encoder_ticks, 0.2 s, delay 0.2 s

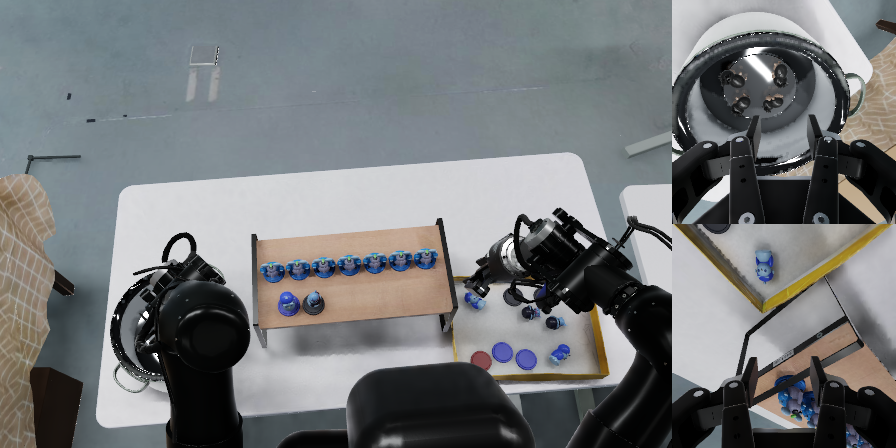R joints 111 -35 -43 79 100 -36 -29, 424 -198 208, 17 26 -95, -80 60 2, 48. L joints -130 7 100 -98 138 25 -18, 304 384 200, -1 29 -96, -76 63 19, 44. Camera 10 48 1278, 44 3 -90, 1 -100 -2
3316,1653,1554,2952,3181,1640,1714,48,573,2123,3184,929,3620,2338,1847,44

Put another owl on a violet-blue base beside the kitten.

3245,1734,1512,2871,3189,1664,1712,48,573,2123,3184,929,3620,2338,1847,45
